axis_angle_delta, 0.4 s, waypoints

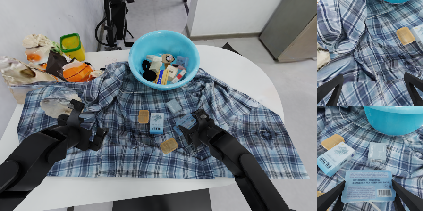R 437 -91 55, 69 50 -52, 59 -81 2, 68. L 400 245 115, 63 -23 -74, -36 -93 0, 100. Base. Camera 219 24 569, 50 0 -87, 0 -100 0

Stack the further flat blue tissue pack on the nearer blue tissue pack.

right position: -0.1 -0.1 -0.8; gripper: 6.5
left position: 0.0 0.0 0.0; rotation: -0.18 0.82 -0.55 0.2; gripper: 10.0
base: 0.0 0.0 0.0
